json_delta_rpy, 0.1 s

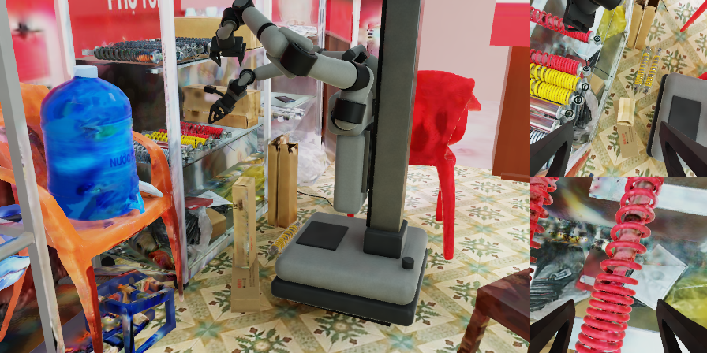R 612 -168 565, 63 9 -77, 13 -99 0, 65. L 406 83 836, 15 -59 -79, -97 -25 0, 68. Camera -362 1679 1071, 35 -87 -34, -93 -37 0

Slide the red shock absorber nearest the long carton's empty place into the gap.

{"right": {"position": {"x": 5.8, "y": -3.2, "z": -7.6}, "rotation": {"roll": -0.3, "pitch": 0.1, "yaw": -1.2}, "grip": 0.66}, "left": {"grip": 0.78}}
